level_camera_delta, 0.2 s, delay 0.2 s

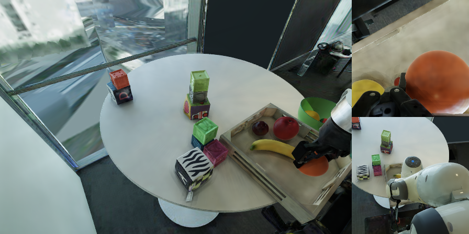R 366 429 232, 1 100 0, -99 1 -12, 68. Camera 505, -1 72 69, 100 1 0

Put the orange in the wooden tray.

R498528496499502501460
